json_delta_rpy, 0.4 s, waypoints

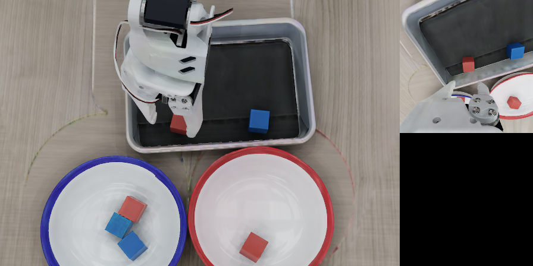R 219 -30 57, 26 -6 -96, 29 96 2, 30. Camera 375 -2 628, -24 0 -97, -1 100 0

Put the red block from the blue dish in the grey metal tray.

{"arm": {"position": {"x": 72.8, "y": -34.5, "z": 0.8}, "rotation": {"roll": 0.8, "pitch": 2.3, "yaw": -8.8}, "grip": 0.28}}
